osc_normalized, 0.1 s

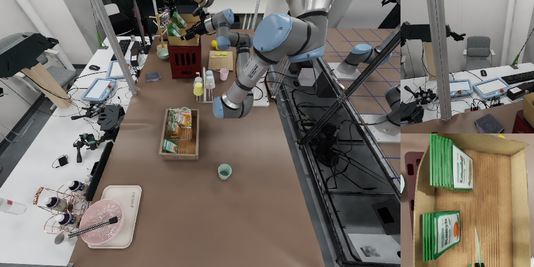R 619 -393 484, -32 -2 -95, -95 2 32, 1. L 525 -16 480, 87 -25 -44, -28 -96 0, 88. Camera 382 1113 1013, 2 -57 -82, -100 -3 -1

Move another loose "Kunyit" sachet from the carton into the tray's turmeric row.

[0.000, 0.000, 0.000, 0.000, 0.000, 0.000, 1.00, 0.000, 0.000, 0.000, 0.000, 0.000, 0.000, -0.99]
